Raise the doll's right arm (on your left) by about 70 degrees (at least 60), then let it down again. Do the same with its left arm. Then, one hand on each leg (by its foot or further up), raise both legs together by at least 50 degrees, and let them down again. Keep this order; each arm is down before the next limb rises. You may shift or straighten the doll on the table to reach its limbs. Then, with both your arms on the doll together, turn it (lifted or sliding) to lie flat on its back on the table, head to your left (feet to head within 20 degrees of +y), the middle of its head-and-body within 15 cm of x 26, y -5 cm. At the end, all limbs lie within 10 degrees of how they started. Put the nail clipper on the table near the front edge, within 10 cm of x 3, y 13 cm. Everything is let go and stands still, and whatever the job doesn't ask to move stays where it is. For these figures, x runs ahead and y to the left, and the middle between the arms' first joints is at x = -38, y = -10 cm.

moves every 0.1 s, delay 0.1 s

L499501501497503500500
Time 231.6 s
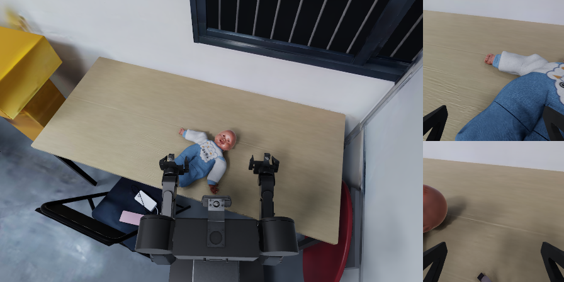C560 R559797394504537593600502495099e565809277 L446797394504536593600499496100e430809278

L496500503495505500500
L489501508490510501484
L483501512485514502484
L475503516483515504479
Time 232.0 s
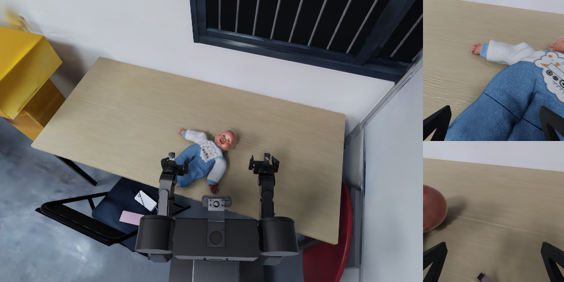C560 R559797394504537593600502495099e565809277 L448799394519547586598494482087e424807282

L476508516482516503488
L476512516481516503481
L476512516480515502488
L477512516479515502480
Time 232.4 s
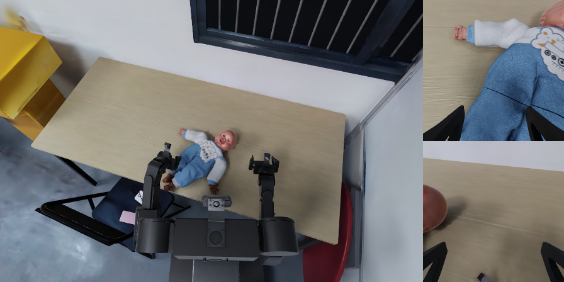C560 R559797394504537593600502495099e565809277 L443800397538567564590488458060e408799297

L479513515479516502488
L478514515479516502481e459454544
L476515515478516502488e462449545
L470517513477516506480
